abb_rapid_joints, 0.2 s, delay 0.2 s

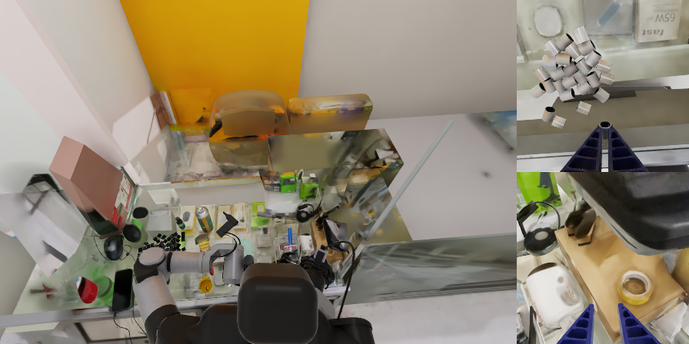R joints 0 -23 41 -143 43 93 -32, 350 -234 124, 81 -36 -47, -41 -91 0, 22. L joints -63 49 -69 -125 62 89 1, 258 106 31, 8 0 -100, 0 -100 0, 7. Camera -42 -3 1177, 62 3 -78, 2 -100 -2
T_ROB_R: MoveAbsJ [-0.4,-23.4,40.9,-143.2,43.3,92.9,-32.0], vmax, fine, tool0;
T_ROB_R: g_MoveTo 22.2;
T_ROB_L: MoveAbsJ [-62.5,49.2,-68.9,-125.1,61.9,89.1,0.6], vmax, fine, tool0;
T_ROB_L: g_MoveTo 7.2;

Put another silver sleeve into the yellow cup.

T_ROB_R: g_MoveTo 22.5;
T_ROB_L: MoveAbsJ [-64.9,63.9,-63.4,-133.4,73.5,87.9,26.0], vmax, fine, tool0;
T_ROB_L: g_MoveTo 0.0;
